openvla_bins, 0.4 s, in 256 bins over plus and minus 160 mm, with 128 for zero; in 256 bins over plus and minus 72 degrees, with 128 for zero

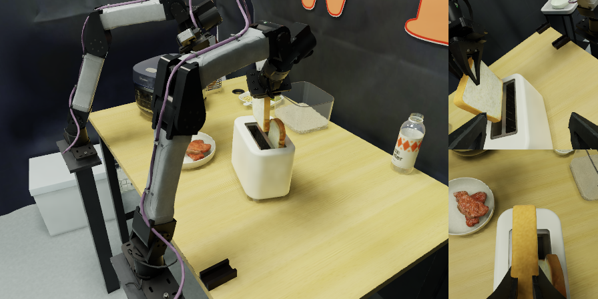R 98 -149 982, -12 22 97, 97 -16 16, 8. L -47 -227 1035, 34 81 -48, -88 45 14, 65. Camera 697, 0 -84 -54

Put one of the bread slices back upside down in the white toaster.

128 131 130 128 128 128 11 128 128 128 128 128 128 187
